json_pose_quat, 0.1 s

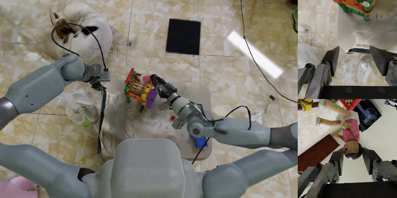R 463 -36 316, 80 58 -16, -37 69 62, 34. L 485 197 222, 22 -26 -94, -97 -3 -22, 55. Camera -4 -2 1285, 35 -1 -94, -1 -100 0
{"right": {"position": [0.463, -0.036, 0.316], "rotation": [0.514, 0.023, 0.762, 0.394], "gripper": 0.034}, "left": {"position": [0.485, 0.197, 0.222], "rotation": [0.012, 0.695, -0.698, 0.172], "gripper": 0.055}}

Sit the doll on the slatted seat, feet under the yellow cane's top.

{"right": {"position": [0.469, -0.019, 0.318], "rotation": [0.525, 0.066, 0.735, 0.425], "gripper": 0.020}, "left": {"rotation": [0.013, 0.695, -0.698, 0.173]}}
